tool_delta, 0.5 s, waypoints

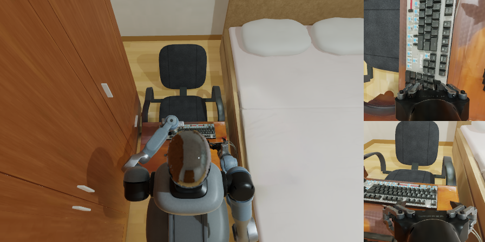R 215 1386 578, -14 60 79, 99 2 16, 104. L -120 1447 661, -13 96 23, 8 24 -97, 24. Camera 1526, -1 89 46, 100 1 0

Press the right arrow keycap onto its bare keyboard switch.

L482600481514509507501
